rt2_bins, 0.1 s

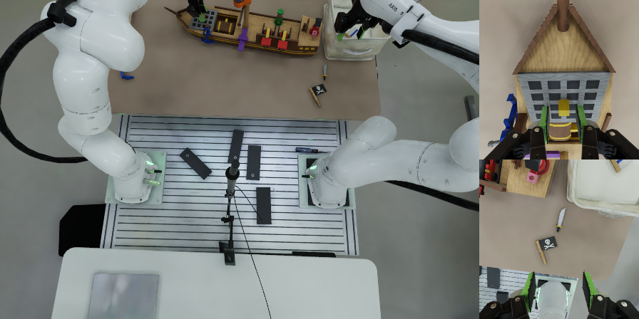R 387 -380 253, 0 0 -100, 18 -98 0, 62. L 613 143 81, -5 -25 -97, 99 -17 -1, 37. Camera -240 -26 1003, 25 0 -97, 3 -100 1

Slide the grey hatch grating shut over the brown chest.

0 128 128 128 128 128 128 72 128 128 127 128 128 128 148
